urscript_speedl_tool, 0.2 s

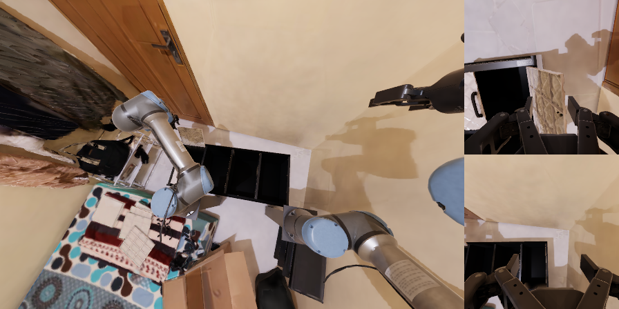R 391 322 238, 8 87 48, 98 1 -18, 88. L -631 1041 666, -2 100 -6, 27 6 96, 53. Camera 1598, -9 94 33, 100 10 0

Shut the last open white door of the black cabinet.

speedl(in_tool([0.000, 0.000, 0.000, 0.00, 0.00, 0.00]), a=5) # right
rq_move(0) # right
speedl(in_tool([0.003, 0.043, 0.006, 0.00, -0.01, -0.09]), a=5) # left
rq_move(103) # left
